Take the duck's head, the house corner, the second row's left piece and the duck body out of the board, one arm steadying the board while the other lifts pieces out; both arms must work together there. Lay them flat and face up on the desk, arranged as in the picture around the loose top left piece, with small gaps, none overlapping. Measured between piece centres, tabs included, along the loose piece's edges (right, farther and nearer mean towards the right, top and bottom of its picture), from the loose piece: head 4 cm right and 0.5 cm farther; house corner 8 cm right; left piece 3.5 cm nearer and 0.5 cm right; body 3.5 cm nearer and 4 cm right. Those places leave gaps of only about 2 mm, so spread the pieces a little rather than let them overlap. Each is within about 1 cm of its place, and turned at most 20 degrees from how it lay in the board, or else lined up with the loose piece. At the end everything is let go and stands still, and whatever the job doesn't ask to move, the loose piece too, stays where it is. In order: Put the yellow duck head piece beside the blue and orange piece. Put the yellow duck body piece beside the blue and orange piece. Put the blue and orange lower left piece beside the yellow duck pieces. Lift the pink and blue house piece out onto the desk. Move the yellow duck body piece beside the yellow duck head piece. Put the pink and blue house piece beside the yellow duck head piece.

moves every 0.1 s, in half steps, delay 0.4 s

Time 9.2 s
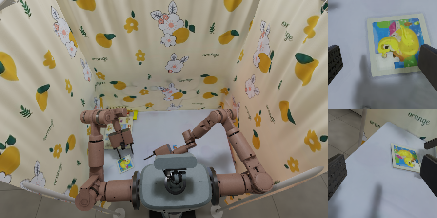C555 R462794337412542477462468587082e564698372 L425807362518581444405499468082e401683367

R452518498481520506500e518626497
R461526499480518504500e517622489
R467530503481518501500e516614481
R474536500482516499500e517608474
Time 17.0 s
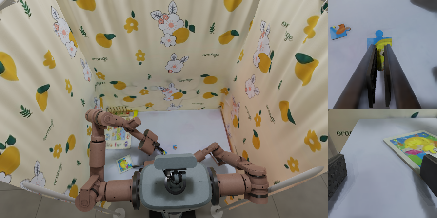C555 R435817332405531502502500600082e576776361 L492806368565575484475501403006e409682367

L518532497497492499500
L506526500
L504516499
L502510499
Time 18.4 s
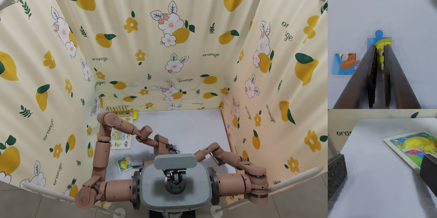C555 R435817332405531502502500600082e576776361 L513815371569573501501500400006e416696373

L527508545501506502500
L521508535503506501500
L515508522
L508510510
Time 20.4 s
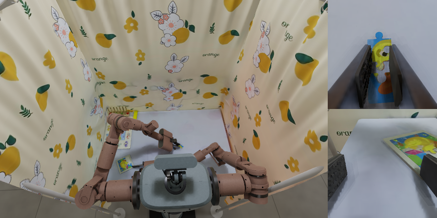C555 R435817332405531502502500600082e576776361 L520819383568573498496501400018e429698371

L499490498500502500500
L500478500
L486454497500514500494
L473438492500526500494
L452446487501540502500
L435460483501550502500
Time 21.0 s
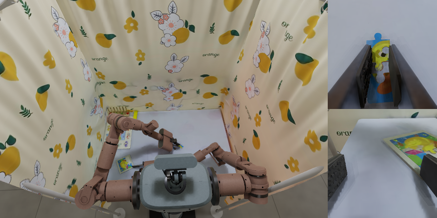C555 R435817332405531502502500600082e576776361 L520818383568573497496500400017e429696371

L428480482501552502500e450516516
L425492481503554501500e450534520
L423498481503556501500
L423500475501556502500
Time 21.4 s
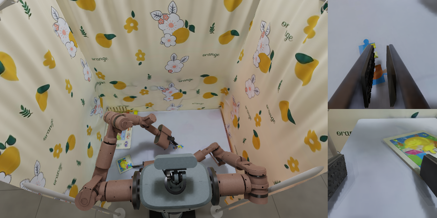C555 R435817332405531502502500600082e576776361 L515808379566573484477499403012e428689368

L424502477500554500500
L424502477499554503500e488544513
L425502479501554502500e492540512
L426502478502554499500
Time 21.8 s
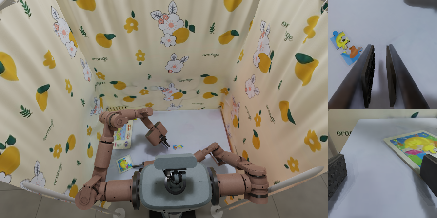C555 R435817332405531502502500600082e576776361 L497805374551575457435500424012e420695372

L426500476503554501500
L424500477503556501500
L424502477501556502500e503516503
L426502476501554502500e497512503
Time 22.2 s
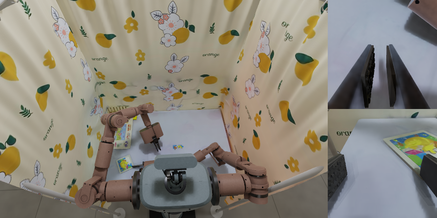C555 R435817332405531502502500600082e576776361 L482805370532575442412500452012e419702374

L428500475502556499500
L426498478502554499500
L425498481503554501500
L423500479503556501500e481488501
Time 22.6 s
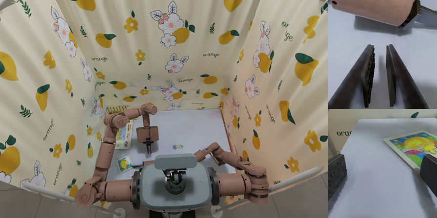C555 R435817332405531502502500600082e576776361 L464805364502576435400500497011e422704374

L425500481502556499500e471490503
L428498477501556497500
L425504479502556499500
L423508481502554499500e476484499
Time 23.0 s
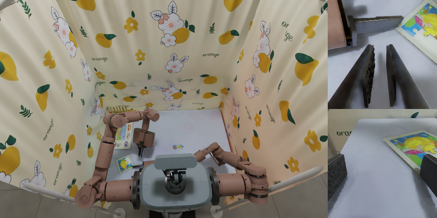C555 R435817332405531502502500600082e576776361 L448805359476577441407500538011e422701373

L435520483502548499500e475502503
L446532485501542497500
L467536492501528497500
L483536496500516500500
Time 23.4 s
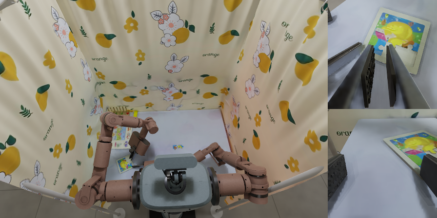C555 R435817332405531502502500600082e576776361 L434806355457578454428501569011e419698373

L492526497500508500500
L497518499e488530507
L500512500e486530508
L501510497
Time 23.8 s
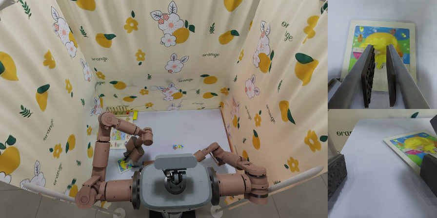C555 R435817332405531502502500600082e576776361 L423812353446579471452500588011e415699374

L502504499
L500500500
hold
hold
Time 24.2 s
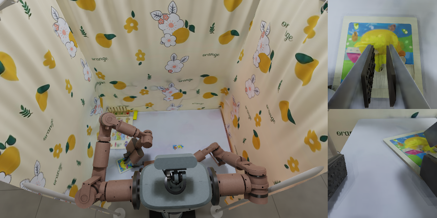C555 R435817332405531502502500600082e576776361 L422816352445579472455500589011e415704375

L500500500500496500500
L499502498
L499502498500494500500
L501502497500490500500
L501504497501492502500
L499504498
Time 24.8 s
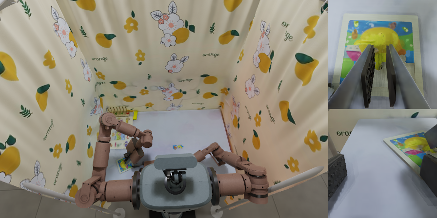C555 R435817332405531502502500600082e576776361 L422816352446579472454500589011e414704375

L500504500
L500506500e490512502
Le490510502
hold
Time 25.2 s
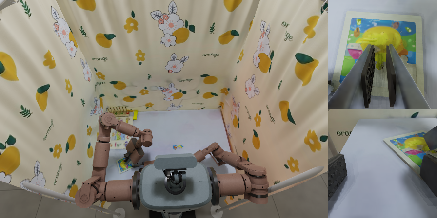C555 R435817332405531502502500600082e576776361 L422817352447579470450500587011e413705375

hold
hold
L503502501499498498500
L503506501
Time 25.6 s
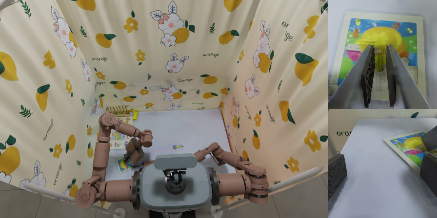C555 R435817332405531502502500600082e576776361 L422818352446578469450500587011e413707375

L502506499
L502504499
hold
hold
hold
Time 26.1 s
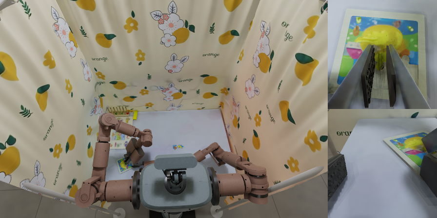C555 R435817332405531502502500600082e576776361 L422818352447579469449500586011e412707375

hold
L500502500
hold
L500502500500498500495
L500502500500498500495
L500500500500500500495
L500500500500500500495
L500502500500500500495
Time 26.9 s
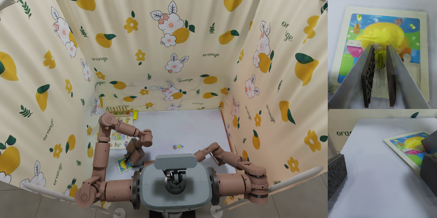C555 R435817332405531502502500600082e576776361 L422819352448579468449500586011e412708376

L500500500500500500506
hold
hold
hold
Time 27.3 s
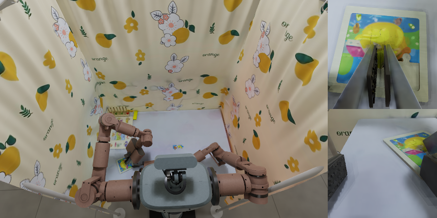C555 R435817332405531502502500600082e576776361 L422819352448579468449500586006e412708376

L500488500
L500478500
L514462507500488500500
L526450516500478500500
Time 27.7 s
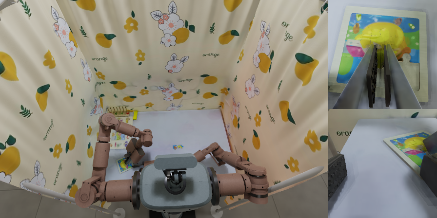C555 R435817332405531502502500600082e576776361 L422819352448579468449500586006e412707375

L547460526500464500500
L563472533500454500500
L570486534500450500500
L573494535500448500500
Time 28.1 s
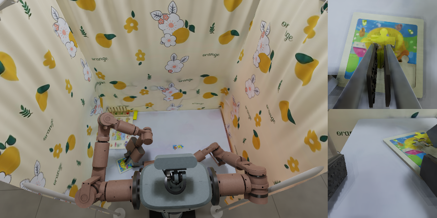C555 R435817332405531502502500600082e576776361 L424814352449579465444501583006e412705375

L573498537500448500500e527524502
L573500537500448500500e529524501
L573502537499448503500
L573502537498448501500
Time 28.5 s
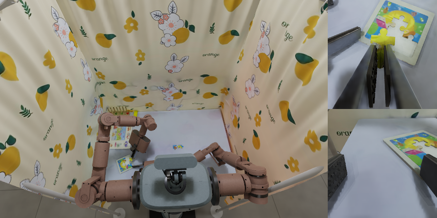C555 R435817332405531502502500600082e576776361 L438808360465579450419501559006e413706375

L573502535500450500500
L573500535500450500500
L573500537499450498500
L574500539499448498500
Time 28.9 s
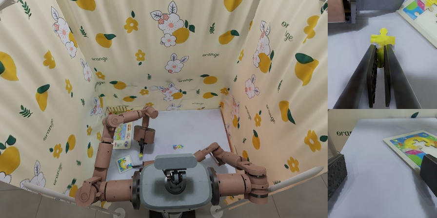C555 R435817332405531502502500600082e576776361 L454808368487579440403500523006e417711376

L573500537500448500500
L571500538500450500500
L572506540500450500500
L572512540500450500500
